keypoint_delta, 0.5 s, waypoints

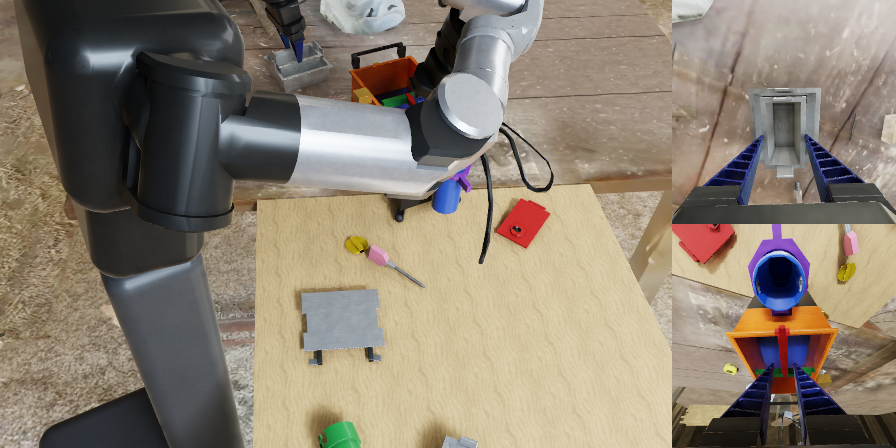R 158 678 922, -14 94 32, -92 0 -40, 30. L -97 825 1330, 21 97 11, 47 0 -88, 62. Camera 895, 0 73 69, 100 0 0

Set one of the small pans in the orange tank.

R494483447512505491507508482 L508427492482500533524500461
